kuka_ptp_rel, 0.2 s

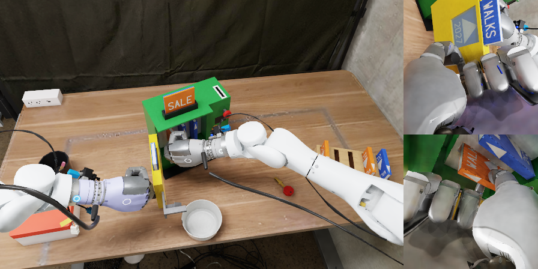R joints -13 -31 -59 -90 -142 20 -31, 624 76 132, 92 28 -26, 28 -96 -5, 9, tips -57 -151 226, -55 -169 227, -30 -142 132, -9 -145 129, 10 -152 121. L joints -67 74 160 -109 109 12 45, 480 176 163, 83 -27 -48, -31 -95 0, 0, tips -46 170 207, -49 176 211, -24 157 120, -4 160 116, 15 165 107. Camera 35 94 876, 62 -11 -77, -18 -98 0

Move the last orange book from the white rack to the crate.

R: PTP_REL {A1 -1.68, A2 -4.29, A3 0.23, A4 -5.06, A5 0.90, A6 -0.83, A7 -1.28}
R: GRIP(0.0)
